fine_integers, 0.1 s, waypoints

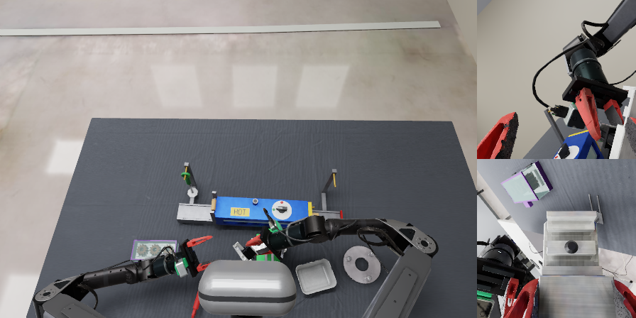R 296 -27 211, -9 78 -62, -47 -58 -66, 44. L 281 102 275, 19 -92 35, -80 -35 -49, 67. Camera 62 -3 1261, 48 2 -88, -1 -100 -2
29639,-2656,21122,-22049,5101,3630,4395,28083,10244,27547,8508,-12258,19791,6691

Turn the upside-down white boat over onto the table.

28767,907,11461,-24405,-3337,-1285,3306,28014,10218,27594,8574,-12147,19818,6770
